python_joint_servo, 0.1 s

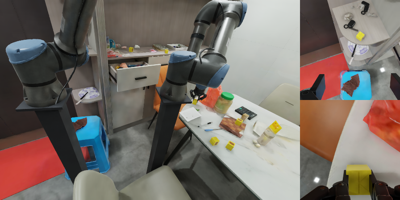R joints -128 -145 -142 28 90 1, 213 -644 32, 14 -11 -98, -65 -76 -1, 27. L joints -45 -54 -110 -84 69 39, 378 368 672, 50 0 -86, 2 -100 1, 87. Camera -565 -3 620, 79 -24 -57, -22 -97 11
right.servo_j([-2.240, -2.539, -2.478, 0.487, 1.571, 0.019])
right.gripper.move(0.027)
left.servo_j([-0.778, -0.936, -1.917, -1.467, 1.211, 0.688])
left.gripper.move(0.087)

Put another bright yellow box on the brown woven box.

right.servo_j([-2.243, -2.439, -2.512, 0.416, 1.571, 0.016])
right.gripper.move(0.000)
